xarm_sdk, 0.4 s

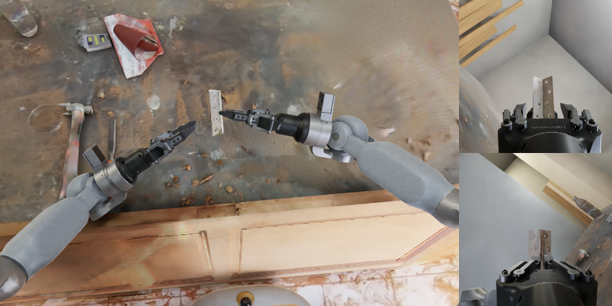R 511 32 202, 23 96 15, 61 -2 -79, 7. L 493 106 185, 38 -87 30, -61 1 79, 61. Camera 106 58 973, 37 -4 -93, -10 -100 0
right.set_servo_cartesian([511.5, 31.9, 202.1, -79.0, -36.3, -19.8])
right.set_gripper_position(60)
left.set_servo_cartesian([492.7, 106.4, 184.9, 69.0, -32.1, 35.3])
left.set_gripper_position(508)

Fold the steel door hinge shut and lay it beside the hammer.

right.set_servo_cartesian([512.8, 35.7, 202.9, -78.8, -36.7, -19.4])
right.set_gripper_position(0)
left.set_servo_cartesian([492.7, 102.7, 188.0, 68.2, -32.0, 35.8])
left.set_gripper_position(517)
